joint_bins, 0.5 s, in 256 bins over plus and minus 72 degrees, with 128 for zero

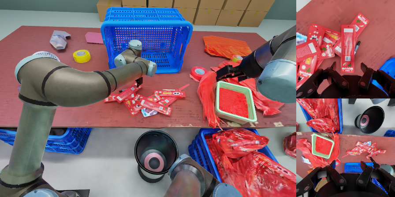R joints 46 -126 110 -96 -69 -41, 382 -359 427, 49 2 -87, -4 100 0, 88. L joints 58 -47 67 -110 -85 13, 726 40 80, 5 7 -100, 69 72 9, 88. Camera -15 -14 769, 65 -5 -76, -3 -100 4

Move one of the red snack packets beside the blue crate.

128 128 128 128 128 128 255 128 129 130 125 128 128 255
